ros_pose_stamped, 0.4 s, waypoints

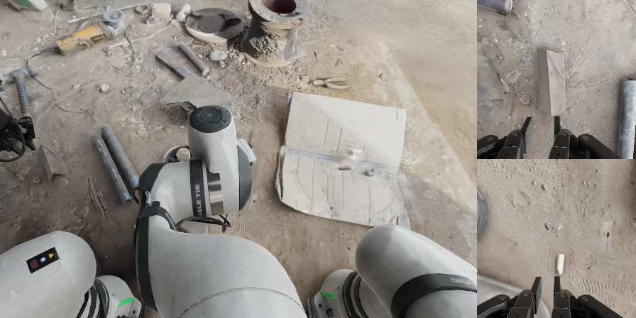R 260 26 81, 0 -1 -100, -35 -94 1, 19. L 390 557 135, 0 0 -100, 50 -87 0, 29. Camera -1 3 759, 49 -5 -87, -3 -100 4
right_pose: {position: {x: 0.2604, y: 0.0257, z: 0.0806}, orientation: {x: 0.984, y: -0.179, z: 0.001, w: 0.005}}
right_gripper: {position: 0.0187}
left_pose: {position: {x: 0.3895, y: 0.5573, z: 0.1348}, orientation: {x: 0.966, y: 0.257, z: 0.001, w: 0.000}}
left_gripper: {position: 0.0293}

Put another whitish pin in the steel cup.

right_pose: {position: {x: 0.2428, y: 0.0123, z: 0.0775}, orientation: {x: 0.980, y: -0.199, z: 0.003, w: 0.004}}
right_gripper: {position: 0.0186}
left_pose: {position: {x: 0.3894, y: 0.5573, z: 0.1349}, orientation: {x: 0.966, y: 0.257, z: 0.001, w: 0.000}}
left_gripper: {position: 0.0292}
